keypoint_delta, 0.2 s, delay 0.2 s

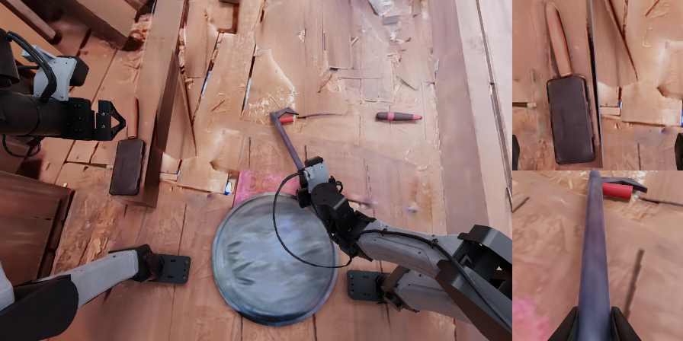R 113 659 222, -28 50 82, 94 -5 35, 20. L -328 402 249, 4 89 46, 100 0 -9, 98. Camera 714, -3 94 33, 100 3 0

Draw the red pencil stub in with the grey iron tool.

R517516478534511507523508496 L500500500500500500500499500
